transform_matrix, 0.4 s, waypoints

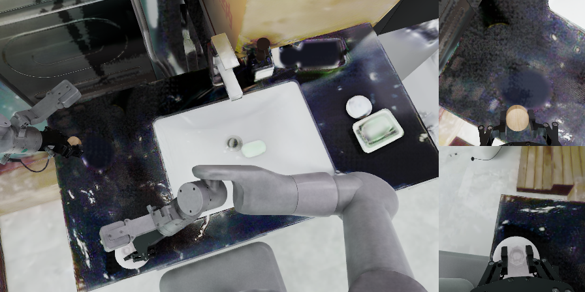R 249 164 254, -13 75 -65, 99 17 0, 24. L 535 238 251, 19 -29 -94, -84 -54 0, 28. Camera 154 -17 1084, 30 -10 -95, -31 -95 0
right matrix: -0.107 0.986 -0.127 0.249 0.637 0.166 0.753 0.164 0.764 -0.001 -0.645 0.254; gripper: 0.024
left matrix: 0.504 -0.844 0.186 0.535 -0.792 -0.537 -0.290 0.238 0.345 -0.002 -0.939 0.251; gripper: 0.028

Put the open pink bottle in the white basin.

right matrix: -0.107 0.986 -0.127 0.249 0.639 0.166 0.751 0.164 0.762 0.000 -0.648 0.254; gripper: 0.009
left matrix: 0.649 -0.724 0.233 0.588 -0.680 -0.690 -0.249 0.251 0.341 0.003 -0.940 0.231; gripper: 0.014
